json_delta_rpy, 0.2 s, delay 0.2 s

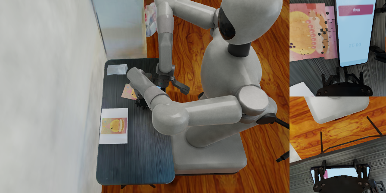R 273 -66 15, 0 0 -100, 24 97 0, 70. L 375 2 15, -15 5 -99, -96 25 15, 10. Camera 386 589 1068, -1 -53 -85, -100 2 0

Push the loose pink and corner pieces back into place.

{"right": {"position": {"x": 17.3, "y": -10.3, "z": -0.4}, "rotation": {"roll": -0.4, "pitch": 0.1, "yaw": 2.9}}, "left": {"position": {"x": 13.6, "y": -4.9, "z": 0.5}, "rotation": {"roll": 0.1, "pitch": 0.0, "yaw": 3.4}}}
